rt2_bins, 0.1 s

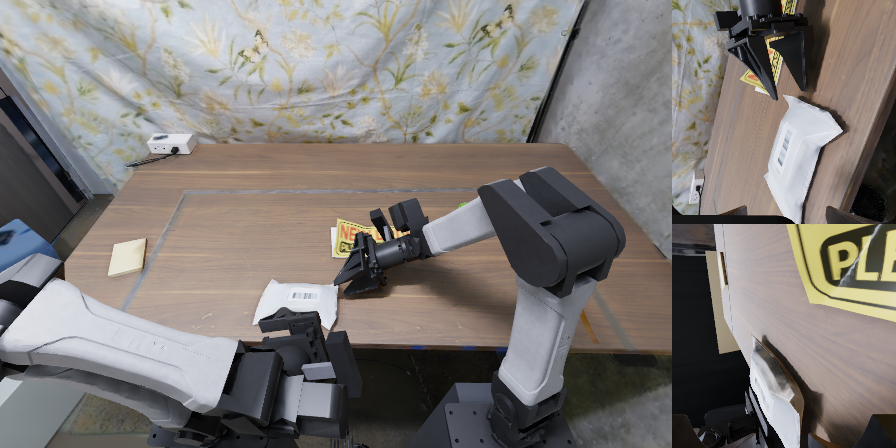R 245 24 43, -5 90 -44, 3 -44 -90, 45. L 134 126 82, 87 -17 -47, -50 -27 -82, 67. Camera -124 24 623, 69 2 -72, 2 -100 -2

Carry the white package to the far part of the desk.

0 128 128 128 128 128 128 101 128 128 128 128 128 128 21
